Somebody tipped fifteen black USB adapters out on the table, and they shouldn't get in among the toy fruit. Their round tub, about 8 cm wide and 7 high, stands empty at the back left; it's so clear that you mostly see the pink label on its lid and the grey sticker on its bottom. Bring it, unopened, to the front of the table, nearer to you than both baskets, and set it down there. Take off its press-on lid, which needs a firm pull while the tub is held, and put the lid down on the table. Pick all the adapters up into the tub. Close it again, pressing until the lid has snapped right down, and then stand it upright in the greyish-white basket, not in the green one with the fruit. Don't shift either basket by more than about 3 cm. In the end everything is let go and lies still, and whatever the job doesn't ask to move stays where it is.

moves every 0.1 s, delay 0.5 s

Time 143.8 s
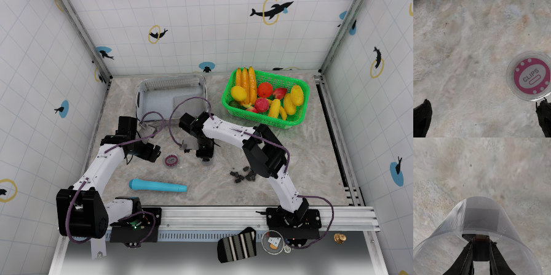C561 R489739358500600500509500600014 L429724360516591538591501458091

hold
hold
hold
hold
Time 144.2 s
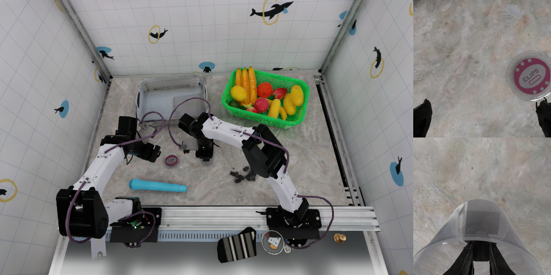C561 R489739357500600500508500600014 L429724360516591538591501458091

R500500500500500500514
R500500500500500500509
R500500500500500500506
hold
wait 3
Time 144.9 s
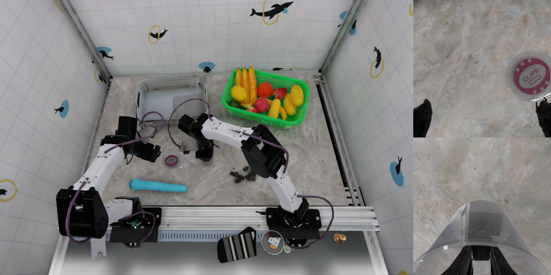C561 R489740357500600499508501600024 L429724360516591538591501458091

R500477501
R500455500
R515441496500488500500
R533436489500475499500
R565457477499465497500
R585472472499460498500
R595491472499458499510
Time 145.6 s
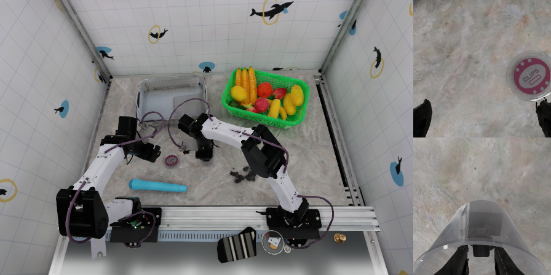C561 R488737357500600500508500600022 L429724360516591538591501458091

R585502481501457503510
R560518490503455505505
R540529496505453506500
R517528504506465507500
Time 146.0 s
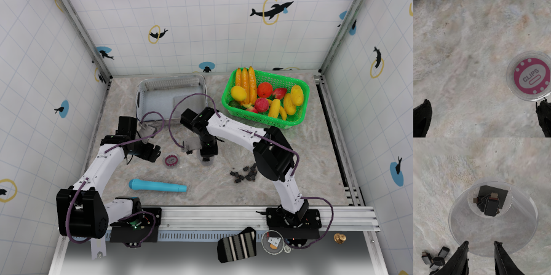C561 R497727352501600498484502599022 L429724360516591538591501458091

R504523510506478506500
R495507516507489507500
R494499514506495505500
R498496510504499503500
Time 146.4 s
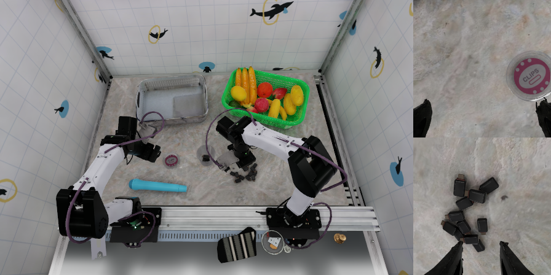C561 R527732342505600493448509585032 L429724360516591538591501458091

R501496506502501502500
R502496504
R503496504
R503496503
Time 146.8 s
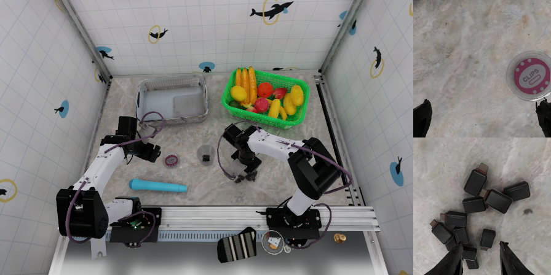C561 R529740342502600497428504569032 L429724360516591538591501458091

R502496502
R500496501
R500496500
R500496500
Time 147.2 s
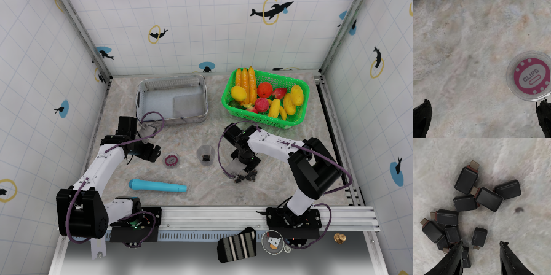C561 R529740343501600498428502569032 L429724360516591538591501458091

R500497500
hold
hold
hold
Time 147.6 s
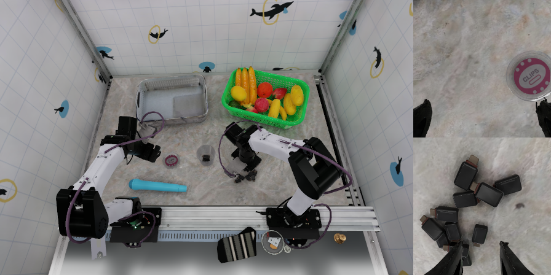C561 R530740344501600498428502570032 L429724360516591538591501458091

R502504499500512500492
R504509500500524500492
R504513500500523500500
R501515502501517500500
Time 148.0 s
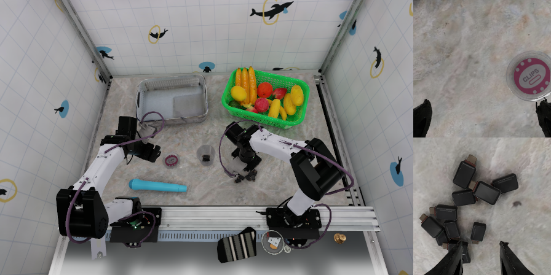C561 R529739344500600499428501570032 L429724360516591538591501458091

R498513503501510501500
R497513503501506500500
R498513503500504500500
R498514502500504500500
R499516501499503499500
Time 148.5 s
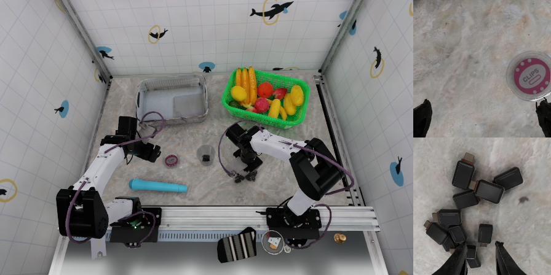C561 R531741343501600498439502579024 L429724360516591538591501458091

R500517500499503499500
R499515501499503499500
R499512501499503499500
R499510501499503499500
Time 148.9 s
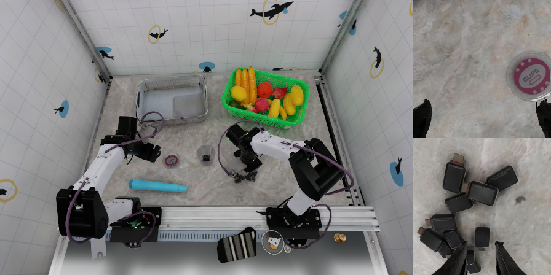C561 R531743344500600500442500581024 L429724360516591538591501458091

R500509501499503499500
R500509500499503499500
R500509500499503499500
R500508500499502499500
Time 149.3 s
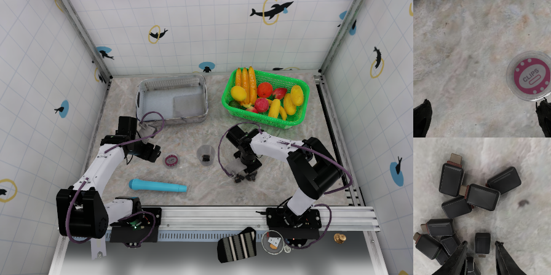C561 R531745344499600500442500582024 L429724360516591538591501458091

R500505500
hold
hold
hold
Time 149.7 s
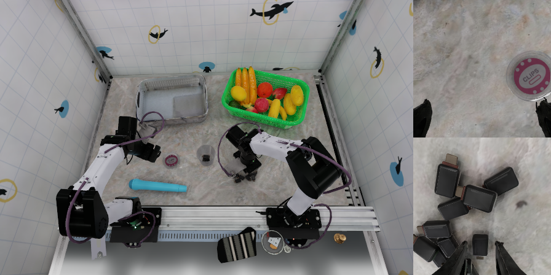C561 R530745344499600500443500582024 L429724360516591538591501458091

hold
R501500499500500499482
R501500499500500499482
R501500499500500499492
